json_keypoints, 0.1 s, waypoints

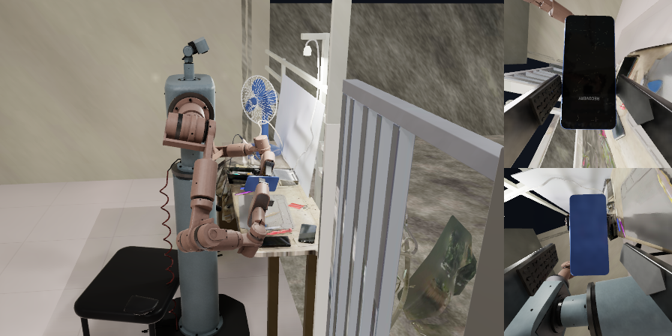R 255 -129 176, 15 99 5, -27 9 -96, 82. L 298 -45 172, -16 -99 -5, -27 10 -96, 71. Camera 1 -1767 875, 13 93 -34, 99 -14 0
{"right": {"points": [236.8, -247.5, 170.6, 269.0, -133.6, 225.1, 241.2, -124.6, 127.8]}, "left": {"points": [317.9, 73.4, 178.2, 286.1, -40.4, 128.4, 310.5, -49.1, 215.4]}}

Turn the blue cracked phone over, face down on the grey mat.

{"right": {"points": [240.7, -230.9, 171.8, 272.7, -117.0, 226.4, 245.6, -108.0, 128.9]}, "left": {"points": [317.6, 73.5, 177.6, 288.1, -41.4, 136.0, 308.3, -48.2, 207.6]}}
